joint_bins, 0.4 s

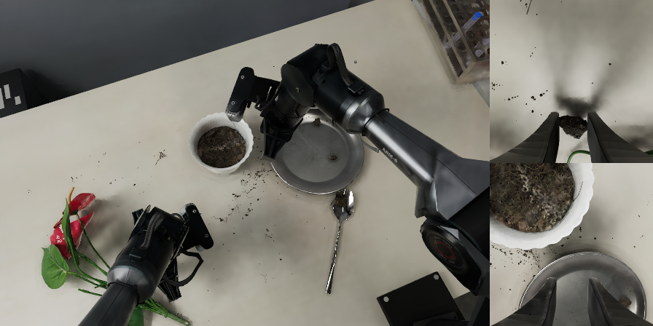R joints 22 119 -99 4 64 -36, 444 -165 127, 21 7 -98, 75 -65 11, 24. L joints -29 118 -75 13 59 39, 313 122 24, 5 26 -97, -99 -10 -8, 22. Camera 155 4 749, 36 -14 -92, -37 -93 0

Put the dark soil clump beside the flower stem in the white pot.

107 118 152 130 125 78 61 127 127 99 118 131 125 0
